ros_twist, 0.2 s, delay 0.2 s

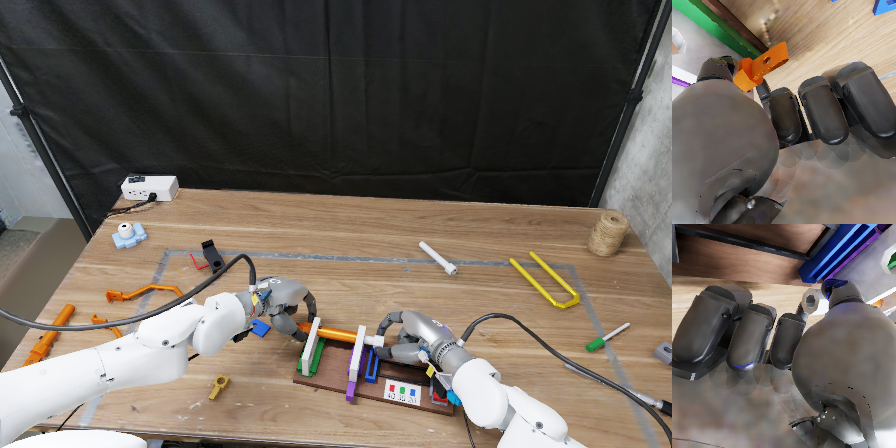R 467 -26 53, 12 51 -85, -97 23 1, 21, tips -70 -148 229, -68 -178 230, -31 -138 134, -12 -143 127, 7 -146 125. L 492 120 59, -3 -24 -97, 99 -13 0, 25, tips -51 154 219, -52 190 220, -18 147 127, 0 152 117, 17 159 112. Camera -65 50 836, 75 2 -66, 4 -100 1

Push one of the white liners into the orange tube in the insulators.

right_twist: {linear: {x: 0.005, y: 0.015, z: 0.000}, angular: {x: 0.00, y: 0.00, z: 0.00}}
right_gripper: {position: 0.000}
right_thumb: {thumb_x: 0.000, thumb_y: 0.000, thumb_z: 0.000}
right_index: {index_x: 0.000, index_y: 0.000, index_z: 0.000}
right_middle: {middle_x: 0.000, middle_y: 0.000, middle_z: 0.000}
right_ring: {ring_x: 0.000, ring_y: 0.000, ring_z: 0.000}
right_little: {little_x: 0.000, little_y: 0.000, little_z: 0.000}
left_twist: {linear: {x: 0.000, y: 0.000, z: 0.000}, angular: {x: 0.00, y: 0.00, z: 0.00}}
left_gripper: {position: 0.000}
left_thumb: {thumb_x: 0.000, thumb_y: 0.000, thumb_z: 0.000}
left_index: {index_x: 0.000, index_y: 0.000, index_z: 0.000}
left_middle: {middle_x: 0.000, middle_y: 0.000, middle_z: 0.000}
left_ring: {ring_x: 0.000, ring_y: 0.000, ring_z: 0.000}
left_little: {little_x: 0.000, little_y: 0.000, little_z: 0.000}
